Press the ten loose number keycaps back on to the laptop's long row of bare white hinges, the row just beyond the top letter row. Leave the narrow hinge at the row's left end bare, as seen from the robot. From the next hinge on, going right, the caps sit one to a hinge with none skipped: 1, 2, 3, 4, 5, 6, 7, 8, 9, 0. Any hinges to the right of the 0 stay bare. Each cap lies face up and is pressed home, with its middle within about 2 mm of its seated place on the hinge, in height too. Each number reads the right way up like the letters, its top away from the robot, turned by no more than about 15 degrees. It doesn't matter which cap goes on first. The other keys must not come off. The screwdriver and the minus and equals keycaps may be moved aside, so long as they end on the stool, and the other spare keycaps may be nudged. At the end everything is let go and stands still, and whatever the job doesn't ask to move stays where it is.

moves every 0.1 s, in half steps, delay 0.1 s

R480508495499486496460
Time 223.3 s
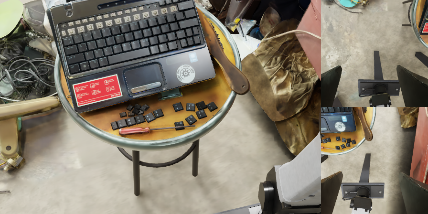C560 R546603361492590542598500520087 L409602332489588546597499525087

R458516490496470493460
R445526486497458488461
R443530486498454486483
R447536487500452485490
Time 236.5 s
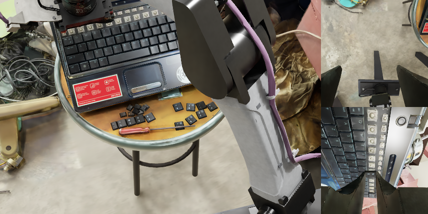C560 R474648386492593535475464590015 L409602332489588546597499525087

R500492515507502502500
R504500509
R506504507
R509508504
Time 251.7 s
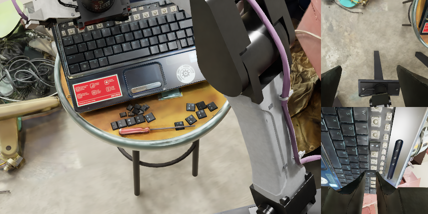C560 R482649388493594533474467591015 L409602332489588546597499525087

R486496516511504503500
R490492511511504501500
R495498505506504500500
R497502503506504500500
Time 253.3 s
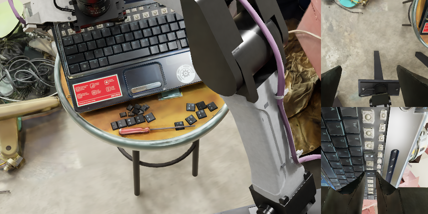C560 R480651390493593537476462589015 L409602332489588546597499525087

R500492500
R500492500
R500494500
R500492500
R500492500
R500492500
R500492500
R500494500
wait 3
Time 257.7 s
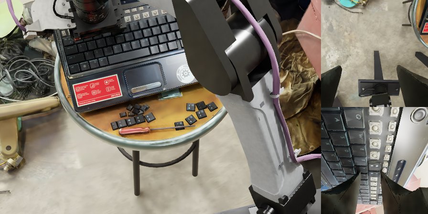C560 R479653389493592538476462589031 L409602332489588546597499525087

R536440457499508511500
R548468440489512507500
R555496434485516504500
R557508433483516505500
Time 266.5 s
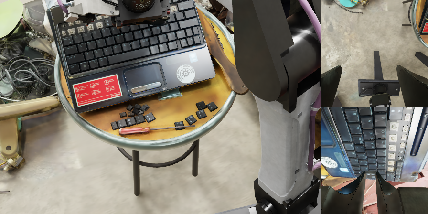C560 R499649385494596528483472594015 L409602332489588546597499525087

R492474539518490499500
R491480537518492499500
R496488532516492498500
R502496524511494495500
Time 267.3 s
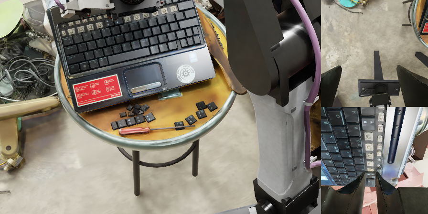C560 R496649393490593536477463590015 L409602332489588546597499525087

R510506506505498497500
R507502504505498497500
R509496504505498495500
R508488506505500497500
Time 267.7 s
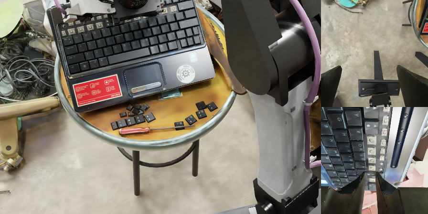C560 R496651393491593535476463590015 L409602332489588546597499525087

R506488507505500497500
R506488507505500497500
R506488507505500497500
R506488507
R503488505
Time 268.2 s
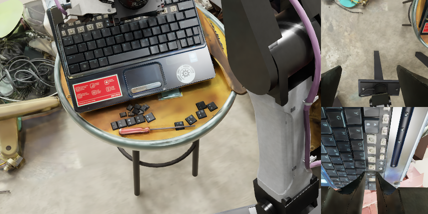C560 R497651393492593536476463590015 L409602332489588546597499525087

R501490504
R501490504
R499490502
R499492502
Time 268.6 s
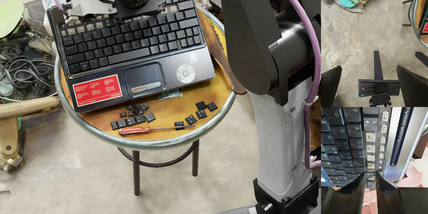C560 R497651394493593537475463589015 L409602332489588546597499525087

R499492502
R498492501
R498492501
R498492501
R498492501
R498492501
R498492501
R498492501
R498492501
R498492501
R498494501
R498494501
R498496501
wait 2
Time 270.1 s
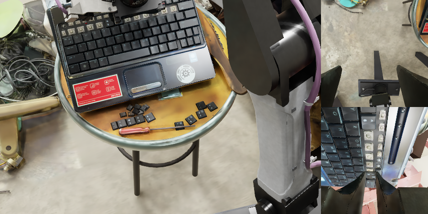C560 R497650394492592538476462589015 L409602332489588546597499525087

R500508500
R500516500498500499500
R499524498495500497500
R499530498493500496500
R499530498493500496500
R499532498493500496500
R501534498493500496500
R501534498493500496500
R503542497490500494500
R503550497490500494500
R505554497490500494500
R507560496488500493500
R509566494485500491500
R511570493485500491500
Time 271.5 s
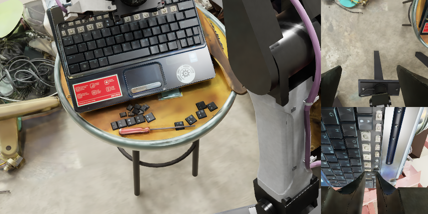C560 R497650395492592538476461589015 L409602332489588546597499525087

R511568493485500491500
R510560491488500493500
R510558491488500493500
R510558491488500493500
R510558491488500493500
R510558491488500493500
R510558491488500493500
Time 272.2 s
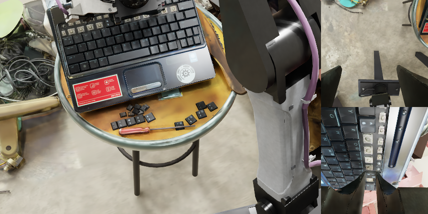C560 R497652395493593537476463590015 L409602332489588546597499525087

R507550494490500494500
R510536489490500494500
R510532489492500494500
R510532489492500494500
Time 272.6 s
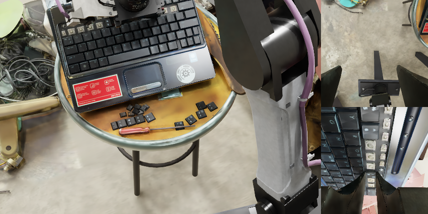C560 R497655395493593536476464590015 L409602332489588546597499525087

R505516495495500497517
R500500500500500500517
R499500498500500500512
hold
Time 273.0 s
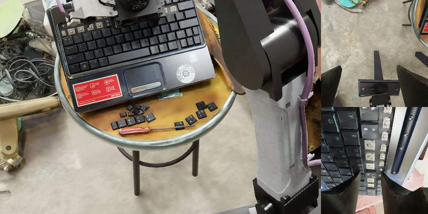C560 R497655395493593536476463590031 L409602332489588546597499525087

R499486498502500501500
R498474499505500503500
R498446499510500508500
R498420499516500512500
R506424469511494510500
R517436440502490506500
R522458420494484500500
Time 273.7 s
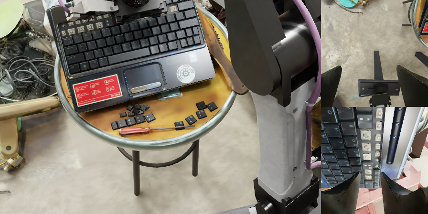C560 R498649394491592539476460589031 L409602332489588546597499525087

R521482414489482497500
R520498412487480497500
R515502409487480497500
R514506410487478497500
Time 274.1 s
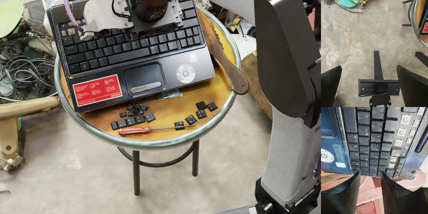C560 R504650381492595531470468590031 L409602332489588546597499525087

R512510412487478497500
R514514412487478497500
R515520413487478497500
R515524415487480497500
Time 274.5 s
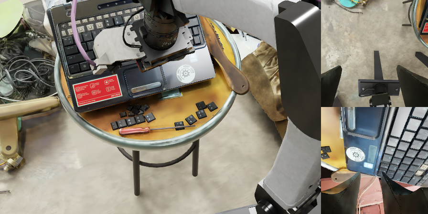C560 R509655367494598521459479589031 L409602332489588546597499525087

R514528420487480497500
R512536427487480497500
R508538436487480497500
R503534448489482499500
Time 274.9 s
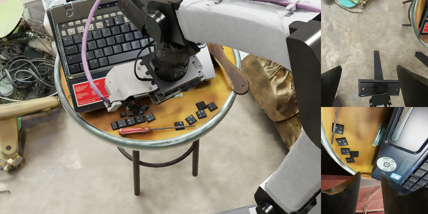C560 R513662356497599512452488587031 L409602332489588546597499525087

R501526456492484500500
R495510472497488503500
R492508479499490504500
R490508484499490504500
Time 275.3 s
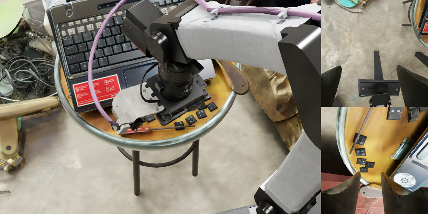C560 R514668350499600506448494585031 L409602332489588546597499525087

R493510483497490503500
R494510485497490503500
R494512485497490503500
R494510485496492501500
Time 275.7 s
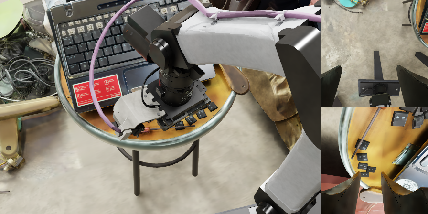C560 R514671349498600505445495584031 L409602332489588546597499525087

R495510487498494501500
R493514489
R495514489
R495510489
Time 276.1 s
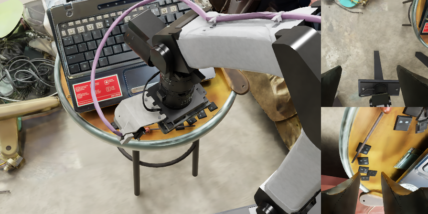C560 R514673349497600505445495583031 L409602332489588546597499525087

R495504489
R494502491
R494500491
R494500491
R494500491
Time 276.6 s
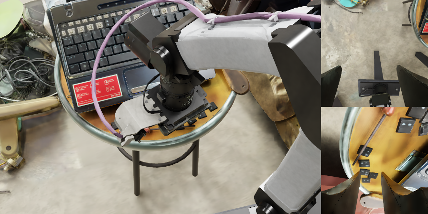C560 R515674348498600504444495583031 L409602332489588546597499525087

R496500493
R497498495
R497498497
hold
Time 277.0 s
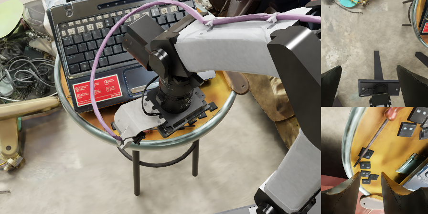C560 R514674348498600504443496582031 L409602332489588546597499525087

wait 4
R499498498
R498498499
R497496497
R498496499
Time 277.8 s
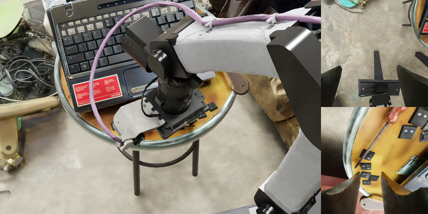C560 R514674347498600503443496582031 L409602332489588546597499525087

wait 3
R503506497498502499500
R505512495495502497500
R507516494492502494500
R507518494492502494500
R507522494492502494500
R507522494492502494500
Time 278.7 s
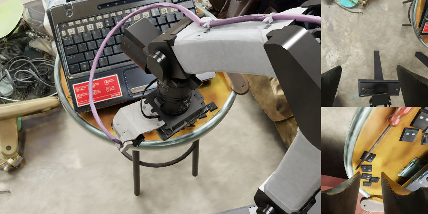C560 R514675346498600502442497582031 L409602332489588546597499525087

R509522494492502492500
R509520494492502494500
R505516497495502495500
R505512497497502495500
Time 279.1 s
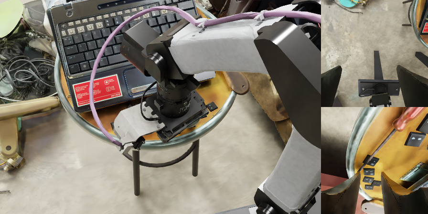C560 R514676346500600500442500582031 L409602332489588546597499525087

R505512497495502495500
R505512497497502495500
R504512499
R504512499
R504508499
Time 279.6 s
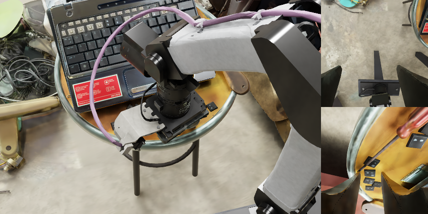C560 R514677346501600499442501582031 L409602332489588546597499525087

R504508499
R502508499
R504508499
R504508499
R502502499
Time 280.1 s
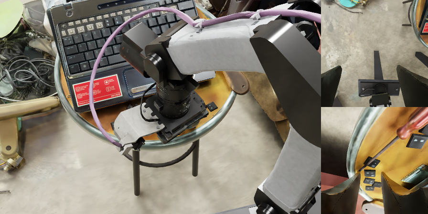C560 R514677346502600499442501582031 L409602332489588546597499525087

R502498499500500500500
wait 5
R497492503502500501500
R495486505505500505500
R492478508508500508500
R488470511511502512500
R490474509509502510500
R493480506506502507500
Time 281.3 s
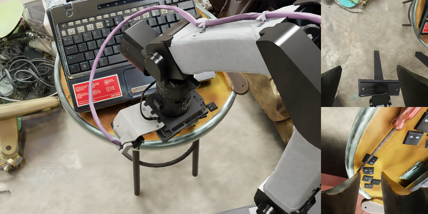C560 R514675346500600502443498582031 L409602332489588546597499525087

R497488503503502505500
R495488503503500505500
R495488503503500505500
R497488503
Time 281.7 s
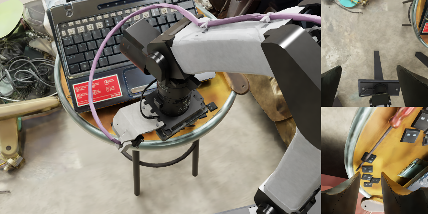C560 R514675346499600502443497582031 L409602332489588546597499525087

R497490503
R499494502
hold
hold
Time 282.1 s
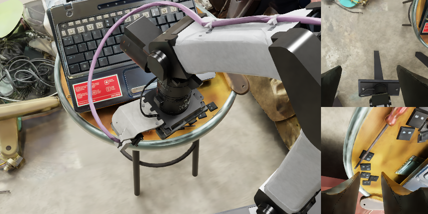C560 R513674347497600504443495582031 L409602332489588546597499525087

hold
R503508497497500497500
R505516495495500495500
R506522492494500493500
R508522492492500492500
R510524491491500490500
R510526491492500492500
R508526492492500492500
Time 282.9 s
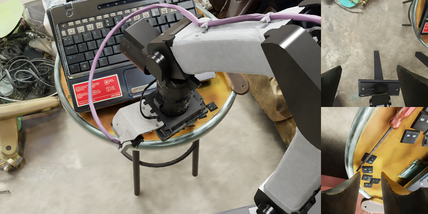C560 R514675346499600501443498582031 L409602332489588546597499525087

R508522492492500492500
R508520492494500491500
R507516494495500495500
R505514497495500495500
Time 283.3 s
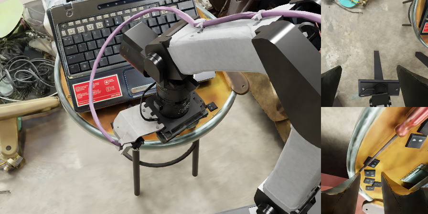C560 R514677345501600499443501582031 L409602332489588546597499525087

R507516494495500495500
R505516495497500495493
R505514495497500495493
R507514494494500493490
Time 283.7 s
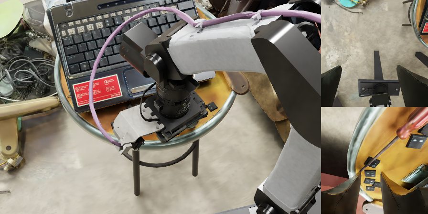C560 R514677345501600499443501582027 L409602332489588546597499525087

R507514494495500495494
R505514497497500495487
R503514497497500495489
R502514499497500497493
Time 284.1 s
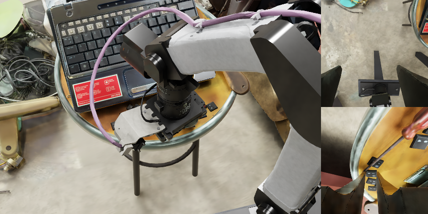C560 R515677345503600498443503582010 L409602332489588546597499525087

R500514500
R501512498
R501512498
R501512498
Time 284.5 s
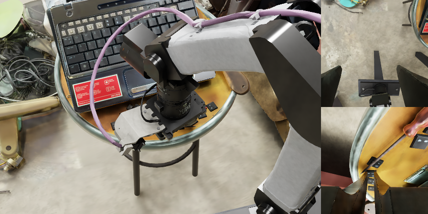C560 R515677345502600498443503582009 L409602332489588546597499525087

R501512498
R501512498
R501512498
R499506498498500499523
R500498500500500500523
R499500502500500500515
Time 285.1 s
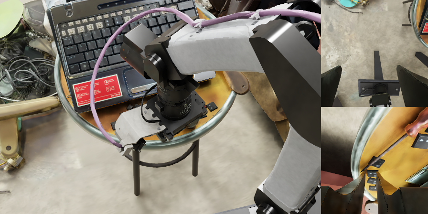C560 R515677345503600498443503582023 L409602332489588546597499525087

hold
hold
hold
hold
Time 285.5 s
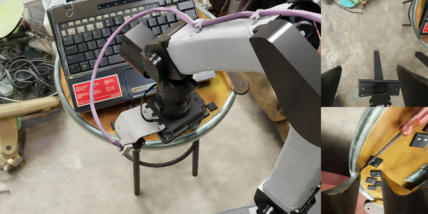C560 R515677345503600499443503582031 L409602332489588546597499525087

R494494502501500504500
R493486504504500507500
R490480509509498510500
R487472514512498513500
R490474511511498512500
R494482510508498506500
